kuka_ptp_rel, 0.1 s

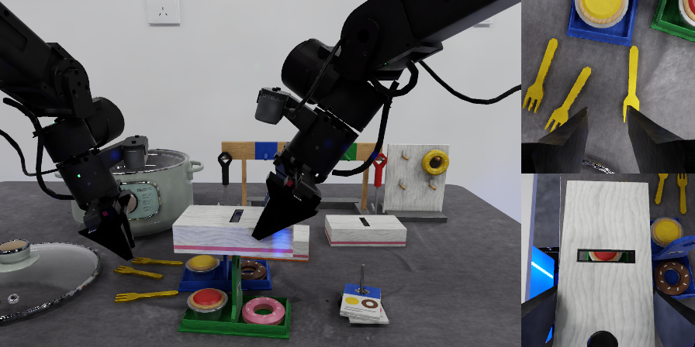R joints 45 88 63 -38 -22 -36, 211 -8 139, 4 57 -82, 100 -7 -1, 72. L joints -12 90 56 -46 19 62, 279 192 69, 10 -34 -93, -97 -25 -1, 31. Camera -224 -15 309, 97 3 -25, 3 -100 0

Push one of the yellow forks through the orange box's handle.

R: PTP_REL {A1 0.04, A2 0.01, A3 0.10, A4 -0.05, A5 0.01, A6 0.03}
R: GRIP(30.9)
L: PTP_REL {A1 0.20, A2 -0.49, A3 -0.96, A4 0.20, A5 0.07, A6 0.41}
L: GRIP(30.2)
